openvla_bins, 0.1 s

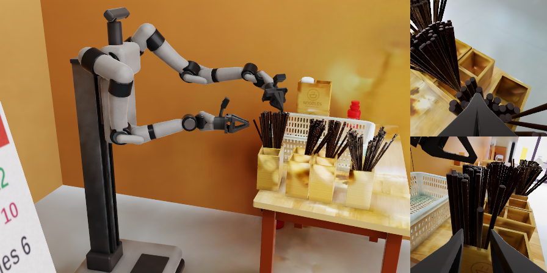R 171 -52 1841, 100 3 -5, -6 24 -97, 28. L 316 -115 1830, 25 74 -62, -96 10 -27, 0. Base. Camera 826, 0 -94 -34

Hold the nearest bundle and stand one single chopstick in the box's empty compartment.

129 131 130 128 128 130 81 128 129 127 128 128 128 0 128 128 128
